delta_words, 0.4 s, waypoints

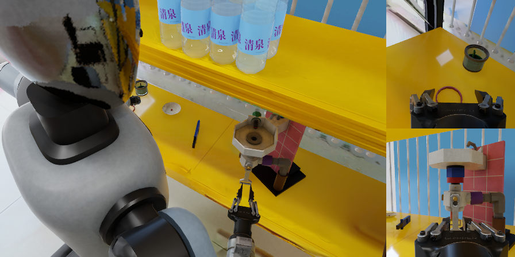R 168 803 532, 20 0 98, 98 0 -20, 24. L -290 872 1021, -7 65 76, 98 -10 17, 77. Camera 924, 0 71 70, 100 0 0

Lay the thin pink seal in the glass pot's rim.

R right 0 open 1 L left 5 up 2 near 17 tipnear 5 cw 2 tipleft 5 open 1
